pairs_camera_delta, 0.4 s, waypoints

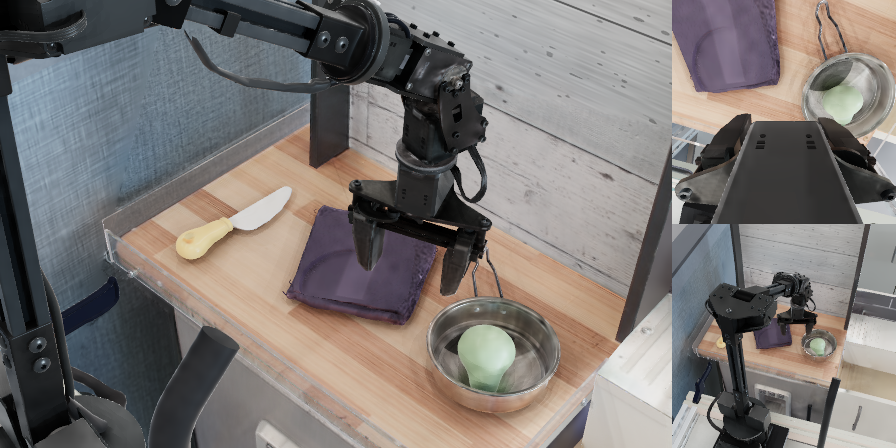R 53 26 693, -3 76 65, 91 28 -29, 52. Camera 567, 0 -76 -66

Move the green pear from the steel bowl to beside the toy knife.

position x=+48 y=+22 z=-3 rotation rx=+0.4 ry=-6.3 rz=-7.1
